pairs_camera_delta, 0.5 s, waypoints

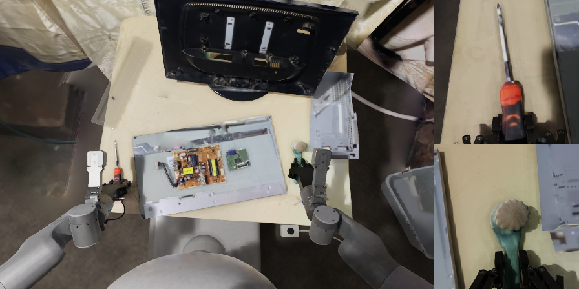R 264 59 932, 1 -56 83, 100 2 0, 17. L -312 121 904, -6 -26 96, 100 -8 4, 26. Camera 938, 1 -20 -98

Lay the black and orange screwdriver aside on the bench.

R: position x=-2 y=-2 z=+2 rotation rx=+0.5 ry=-0.6 rz=-0.5 grip=+21 | L: position x=+2 y=+0 z=+3 rotation rx=+0.4 ry=+0.3 rz=-0.4 grip=+20
